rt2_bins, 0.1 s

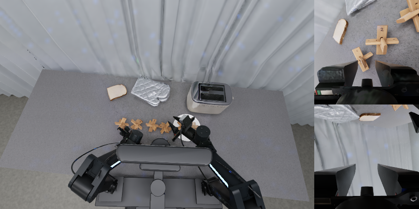R 323 -60 255, 63 73 -26, -72 68 15, 41. L 302 191 108, 67 24 -70, -43 -65 -63, 37. Camera 73 25 1054, 39 0 -92, 3 -100 1

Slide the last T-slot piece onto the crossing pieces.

0 128 128 128 128 128 128 129 126 136 133 128 128 135 141
